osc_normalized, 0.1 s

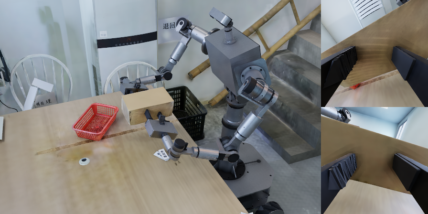R 435 -63 231, -8 99 14, 97 5 25, 67. L 425 100 226, 0 -99 12, -90 -6 -42, 65. Camera 883 1474 1259, -28 -78 -56, -94 34 0

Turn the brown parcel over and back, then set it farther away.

[0.011, 0.003, -0.002, -0.005, 0.173, -0.001, -0.87, 0.009, 0.005, 0.000, -0.003, 0.172, -0.002, -0.82]
